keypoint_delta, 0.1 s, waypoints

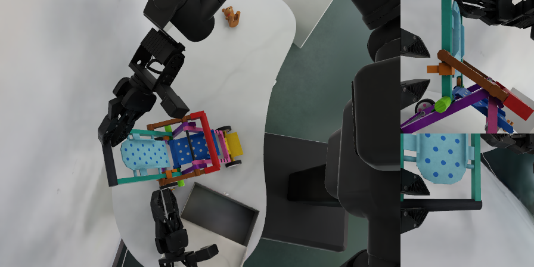R -219 606 133, -56 50 -66, -56 -82 -14, 20. L -109 774 14, -25 0 97, 55 82 14, 35. Camera 963, 0 97 24, 100 0 0

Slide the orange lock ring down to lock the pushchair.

R500499500490484497512517503 L497500519505503502500495501
